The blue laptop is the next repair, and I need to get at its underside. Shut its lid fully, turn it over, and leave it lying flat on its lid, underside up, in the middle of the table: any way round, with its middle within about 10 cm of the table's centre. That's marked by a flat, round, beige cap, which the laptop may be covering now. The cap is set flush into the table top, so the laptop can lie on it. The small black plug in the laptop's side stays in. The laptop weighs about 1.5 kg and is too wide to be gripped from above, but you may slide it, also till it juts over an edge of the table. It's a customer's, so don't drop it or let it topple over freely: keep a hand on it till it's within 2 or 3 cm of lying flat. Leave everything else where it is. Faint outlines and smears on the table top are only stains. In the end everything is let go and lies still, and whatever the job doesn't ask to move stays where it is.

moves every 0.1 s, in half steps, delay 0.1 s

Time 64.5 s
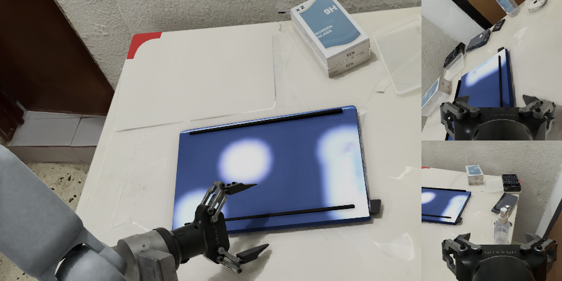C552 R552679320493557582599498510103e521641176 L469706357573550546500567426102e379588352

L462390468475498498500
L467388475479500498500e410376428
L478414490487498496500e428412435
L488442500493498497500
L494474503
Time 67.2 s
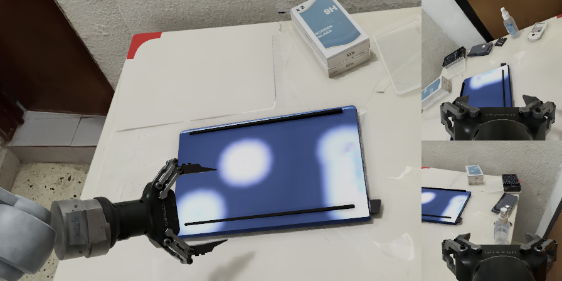C552 R552679320493557582599498510103e521641176 L461681350573558535501551414102e361557338

done
